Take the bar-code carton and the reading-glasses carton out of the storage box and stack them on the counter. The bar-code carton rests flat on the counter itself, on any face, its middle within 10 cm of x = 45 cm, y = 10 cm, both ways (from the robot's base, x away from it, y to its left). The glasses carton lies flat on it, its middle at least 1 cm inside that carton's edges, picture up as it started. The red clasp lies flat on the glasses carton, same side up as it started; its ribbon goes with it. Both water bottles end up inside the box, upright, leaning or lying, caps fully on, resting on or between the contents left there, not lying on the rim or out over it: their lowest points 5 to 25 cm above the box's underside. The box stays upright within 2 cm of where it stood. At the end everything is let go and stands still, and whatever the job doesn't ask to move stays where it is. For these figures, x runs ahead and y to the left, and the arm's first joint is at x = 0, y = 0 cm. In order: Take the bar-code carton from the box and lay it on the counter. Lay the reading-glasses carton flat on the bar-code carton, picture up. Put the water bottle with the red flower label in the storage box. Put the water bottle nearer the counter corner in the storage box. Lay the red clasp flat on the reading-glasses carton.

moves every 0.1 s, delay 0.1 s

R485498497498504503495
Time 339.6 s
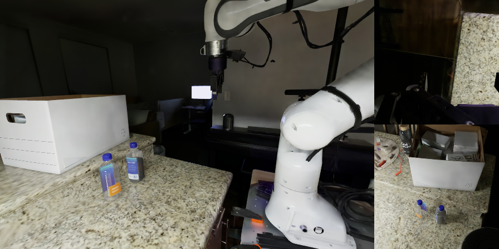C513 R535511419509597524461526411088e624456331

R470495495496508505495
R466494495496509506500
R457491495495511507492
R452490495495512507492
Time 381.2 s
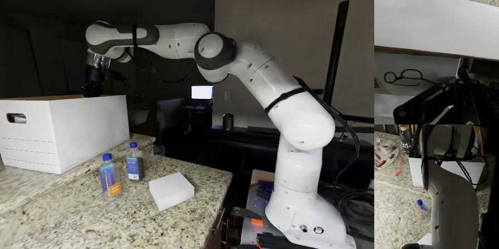C513 R389518420466594498493495400000e524478385

R500482519501506505500
R501479520501507506500
R501477521501508507500
R502476522501509507500
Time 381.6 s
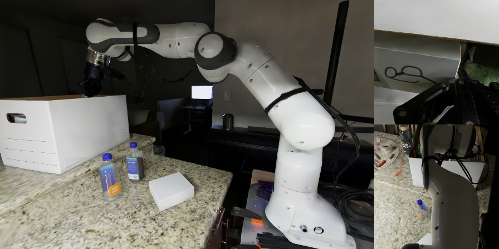C513 R387513421460592500490495401000e525477385

R503477523501509506500
R505478524501509505500
R505480525502509505500
R504480526502509505500
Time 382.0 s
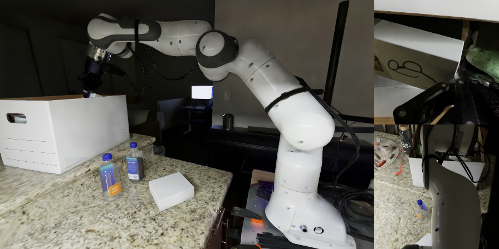C513 R385506424454589502485495401000e526476385

R504481528502509506500
R505482528502510506500
R506483528502510505500
R509485528502508504500
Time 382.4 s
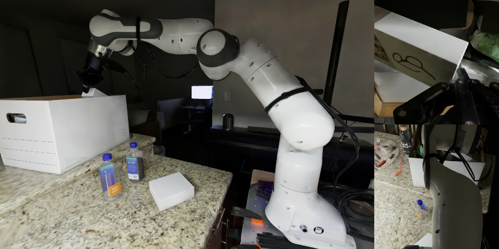C513 R383500427449586506480495402000e527475385

R511486527502506503500
R512487528502505503500
R512487528502505503500
R512489528502504503500
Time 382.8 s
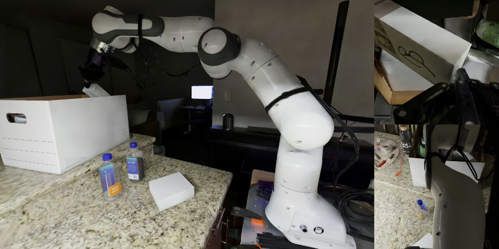C513 R384495431445583508478495403000e528474386

R513490528501503503500
R513492528501503503500
R513493528501502503500
R513495528
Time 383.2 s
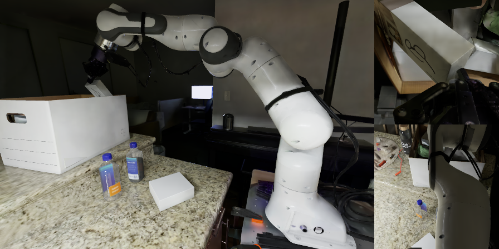C513 R385490437442581510476495403000e529473387

R513497527501501501500
R513499527501501502500
R512500527501501503500
R512501527501501503500
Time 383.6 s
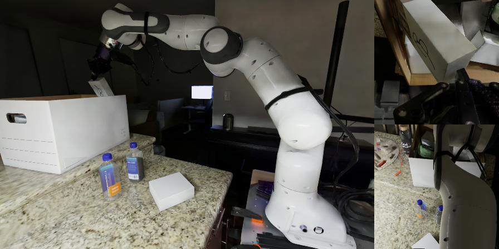C513 R387486443439578512475496403000e531473389

R513503526501501503500
R513505523501500503500
R513506522500500503500
R514507520500500503500
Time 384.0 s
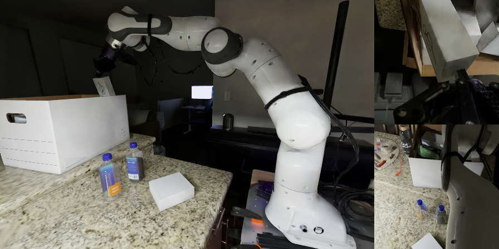C513 R388483451435575514475496403000e532472391

R514508519500500503500
R514509518500500503500
R513509517500500503500
R518501508500502502514
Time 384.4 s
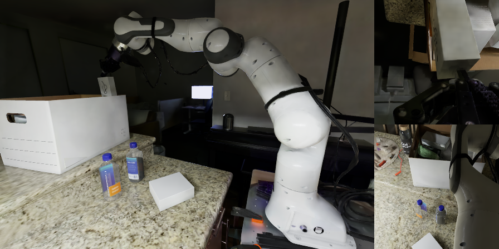C513 R390483459431571516474497403000e535471393

R522492499499504501511
R528489492499506499535
R531488489498507499526
R531490489498508499524
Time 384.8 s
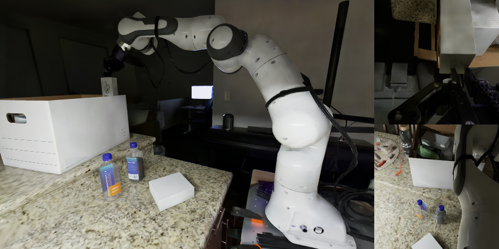C513 R394479460431570518472497404025e539468392

R526496491498507499514
R525502493498506499540
R523506495499506500540
R522508496499506500537
